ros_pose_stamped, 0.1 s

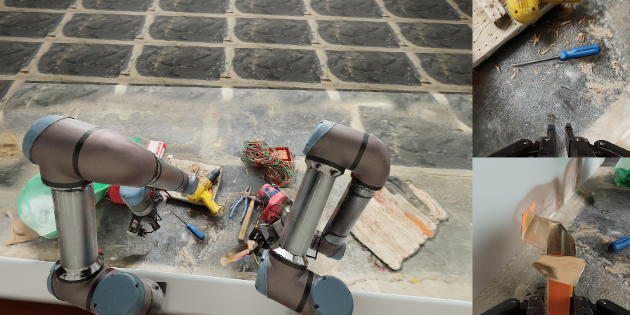R 243 -85 106, -29 72 -63, 93 36 -1, 27. L 311 320 222, 0 0 -100, -77 -64 0, 14. Camera -93 -15 1308, 57 -1 -82, 1 -100 2
right_pose: {position: {x: 0.2431, y: -0.0853, z: 0.1056}, orientation: {x: -0.511, y: -0.745, z: -0.239, w: 0.356}}
right_gripper: {position: 0.0268}
left_pose: {position: {x: 0.3108, y: 0.3205, z: 0.2220}, orientation: {x: 0.906, y: -0.424, z: 0.001, w: 0.000}}
left_gripper: {position: 0.0140}

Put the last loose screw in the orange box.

right_pose: {position: {x: 0.2239, y: -0.1506, z: 0.1500}, orientation: {x: -0.504, y: -0.729, z: -0.267, w: 0.378}}
right_gripper: {position: 0.0000}
left_pose: {position: {x: 0.3109, y: 0.3202, z: 0.2218}, orientation: {x: 0.906, y: -0.424, z: 0.001, w: 0.000}}
left_gripper: {position: 0.0143}
